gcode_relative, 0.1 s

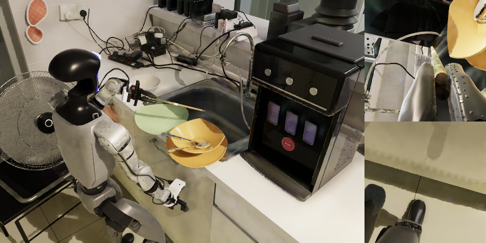R 249 -186 -275, 56 -2 -83, 7 -99 7, 77. L 294 -16 170, 35 -92 -16, -36 3 -93, 8. Camera -443 -793 784, 63 54 -56, 65 -76 0

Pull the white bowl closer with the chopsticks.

T2 G91 G1 X-2.9 Y-5.7 Z-18.4 A1.5 B-3.1 C-4.0 S0.0
